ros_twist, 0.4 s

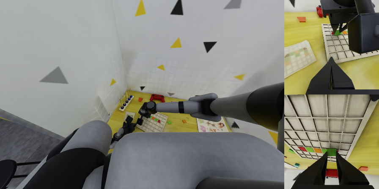R 414 16 34, 14 -23 -96, 50 85 -13, 23. L 339 115 21, 59 -64 -49, -67 -73 14, 0. Base. Camera 63 61 664, 69 0 -72, 0 -100 0

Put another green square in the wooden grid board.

right_twist: {linear: {x: -0.005, y: 0.005, z: -0.016}, angular: {x: -0.02, y: 0.01, z: 0.00}}
right_gripper: {position: 0.018}
left_twist: {linear: {x: 0.000, y: 0.000, z: 0.000}, angular: {x: 0.00, y: 0.00, z: 0.00}}
left_gripper: {position: 0.000}
cmd_vel: {linear: {x: 0.000, y: 0.000}, angular: {z: 0.000}}
